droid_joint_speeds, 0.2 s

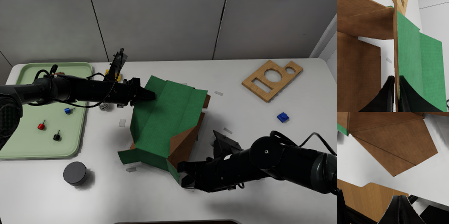R joints 38 84 -32 61 31 -6, 162 -48 120, 5 64 -77, -8 -77 -64, 0. L joints -10 123 -71 -88 60 59, 405 37 134, 16 -91 -39, -19 -41 89, 3. Camera -1 -2 698, 53 -1 -85, -2 -100 0

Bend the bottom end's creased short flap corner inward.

[0.15, 0.12, -0.10, 0.07, -0.10, 0.04, 0.99, 0.00, 0.00, 0.00, 0.00, 0.00, 0.00, 1.00]
